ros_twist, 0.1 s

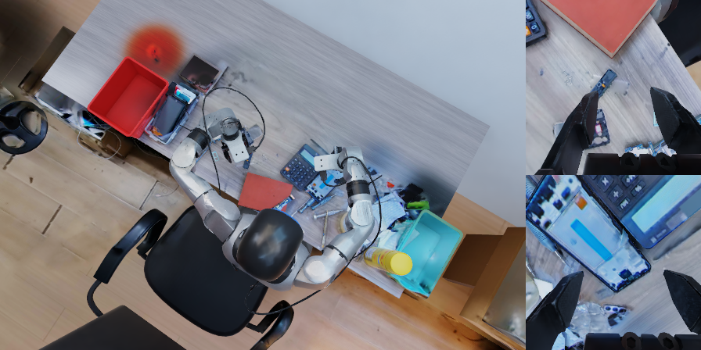R 336 -71 55, -7 5 -100, 83 56 -3, 82. L 198 226 82, -32 -36 -88, -81 59 5, 51. Camera 40 35 1218, 13 8 -99, 52 -86 0

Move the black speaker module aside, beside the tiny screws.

right_twist: {linear: {x: 0.003, y: -0.002, z: -0.005}, angular: {x: -0.07, y: -0.02, z: 0.29}}
right_gripper: {position: 0.082}
left_twist: {linear: {x: -0.002, y: 0.001, z: -0.014}, angular: {x: 0.07, y: -0.09, z: -0.23}}
left_gripper: {position: 0.049}
